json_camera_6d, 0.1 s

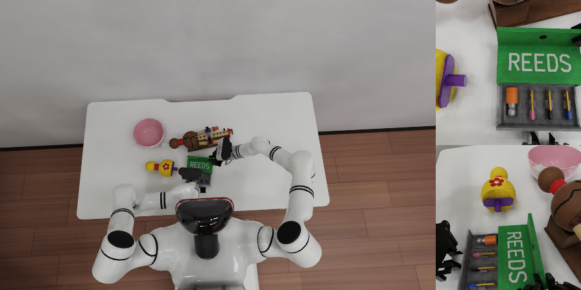R -31 64 1284, -62 18 76, 10 -95 30, 10. L -97 203 1276, 3 5 100, 100 9 -3, 14. Camera 1300, 0 -30 -95
{"right": {"position": [-0.031, 0.064, 1.284], "rotation": [-0.777, -0.262, -0.572, 0.098, -0.948, 0.301], "gripper": 0.010}, "left": {"position": [-0.097, 0.203, 1.276], "rotation": [0.091, -0.995, 0.045, 0.995, 0.090, -0.030], "gripper": 0.014}}

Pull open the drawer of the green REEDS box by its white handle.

{"right": {"position": [-0.031, 0.064, 1.284], "rotation": [-0.778, -0.262, -0.572, 0.098, -0.948, 0.301], "gripper": 0.022}, "left": {"position": [-0.097, 0.204, 1.276], "rotation": [0.091, -0.995, 0.045, 0.995, 0.090, -0.031], "gripper": 0.029}}
